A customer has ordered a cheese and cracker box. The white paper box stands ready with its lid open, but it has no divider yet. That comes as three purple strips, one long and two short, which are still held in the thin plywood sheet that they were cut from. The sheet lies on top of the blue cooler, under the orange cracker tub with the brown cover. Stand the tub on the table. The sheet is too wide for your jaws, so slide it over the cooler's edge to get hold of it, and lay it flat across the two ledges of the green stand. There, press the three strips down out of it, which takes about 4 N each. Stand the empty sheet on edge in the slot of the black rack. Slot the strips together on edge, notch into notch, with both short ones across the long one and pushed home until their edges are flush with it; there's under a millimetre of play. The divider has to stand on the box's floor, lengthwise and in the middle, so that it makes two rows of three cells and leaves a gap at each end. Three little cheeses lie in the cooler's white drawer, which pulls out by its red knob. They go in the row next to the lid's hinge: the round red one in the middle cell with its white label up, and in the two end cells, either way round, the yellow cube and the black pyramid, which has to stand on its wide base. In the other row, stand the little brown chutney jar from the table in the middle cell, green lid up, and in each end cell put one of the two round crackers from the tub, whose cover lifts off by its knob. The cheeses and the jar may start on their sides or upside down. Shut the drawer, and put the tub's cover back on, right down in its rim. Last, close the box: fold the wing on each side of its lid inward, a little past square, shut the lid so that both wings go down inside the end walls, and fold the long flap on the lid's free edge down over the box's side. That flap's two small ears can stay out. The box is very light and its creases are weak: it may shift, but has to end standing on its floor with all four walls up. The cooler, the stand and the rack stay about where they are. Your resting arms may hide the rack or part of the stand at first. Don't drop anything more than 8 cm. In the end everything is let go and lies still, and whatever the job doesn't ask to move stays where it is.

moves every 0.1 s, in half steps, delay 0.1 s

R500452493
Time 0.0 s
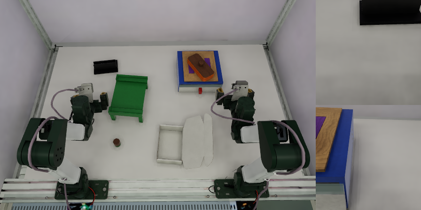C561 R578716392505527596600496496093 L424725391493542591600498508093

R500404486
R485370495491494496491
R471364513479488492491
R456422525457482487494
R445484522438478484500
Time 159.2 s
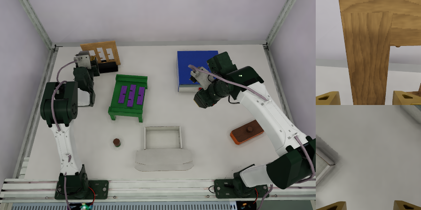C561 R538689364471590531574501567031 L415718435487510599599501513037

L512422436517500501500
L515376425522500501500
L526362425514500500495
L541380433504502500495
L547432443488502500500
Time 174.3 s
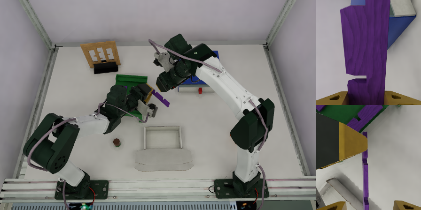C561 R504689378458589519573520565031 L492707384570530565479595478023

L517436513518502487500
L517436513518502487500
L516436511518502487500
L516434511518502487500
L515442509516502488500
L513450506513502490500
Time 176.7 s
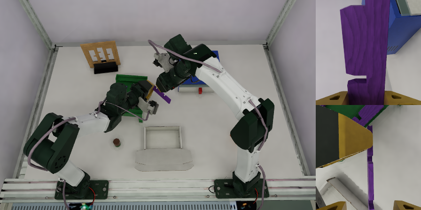C561 R504689378458589519573521565031 L494701386571525566482597483023

L505478497504500495500
L505480497504500495500
L503480498504500495500
L503480498504500495500
L502480499504500495500
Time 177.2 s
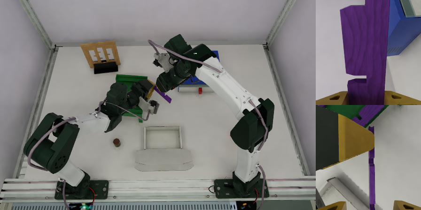C561 R504689378458589518573521565031 L494701386571524566482597484023

L502480499504500495500
L502480499504500495500
L502482499504500495500
L502480499504500495500
L502482499
L502484499
L502484499
L502484499
L502484499
L502486499
L502486499
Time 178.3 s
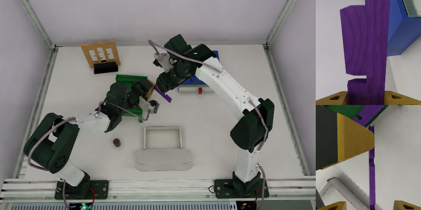C561 R504689378458589518573521565031 L494700386571523566483597485023

L502488499
L502488499
L502488499
L500490500
L500488500
L500490500
L500490500
L500490500
L500490500
L500490500
L500490500
L499490498
L499492498
hold
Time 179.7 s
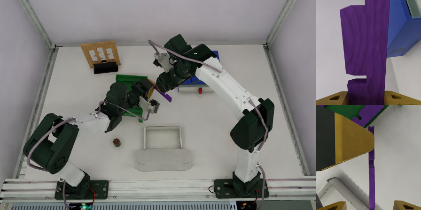C561 R504689378458589518573521565031 L495699386572522566484598486023

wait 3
R497512499
R497524499500498500500
R496534498
R496540498
R494536499498496501500
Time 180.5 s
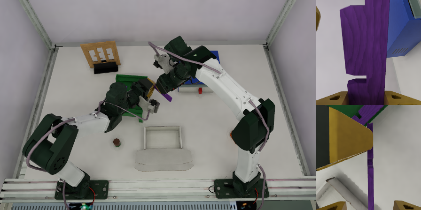C561 R504692377458589518573521565031 L495698386572521566484598486023

R493530500
R493526500
R496520500
R496522498
R496522498
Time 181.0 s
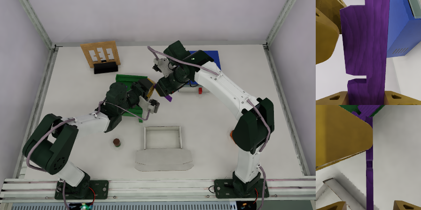C561 R503696377458589518572522566031 L495698386572521566484598486023

R496524498
R496518498
R497514499
R499512498
R499514498
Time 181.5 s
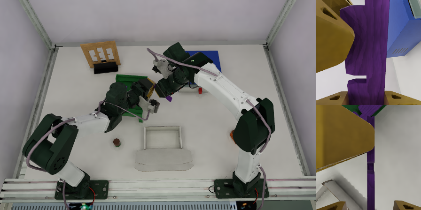C561 R502697377457589518572521566031 L495698386572521566484598486023

R501514497
R501514497
R501514497
R501512497
R501512497
R501512497
R501512497
R501512497
R501512497
R501510497
R500506500
hold
